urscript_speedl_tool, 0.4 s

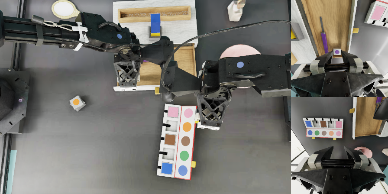R 125 676 145, -3 100 -5, 13 5 99, 41. L -75 770 264, -2 100 0, 4 0 -100, 31. Camera 804, -3 97 24, 100 4 0

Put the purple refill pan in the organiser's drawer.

speedl(in_tool([0.000, 0.000, 0.000, 0.01, 0.00, 0.00]), a=5) # right
rq_move(94) # right
speedl(in_tool([0.001, 0.000, 0.009, 0.00, 0.00, 0.00]), a=5) # left
rq_move(175) # left
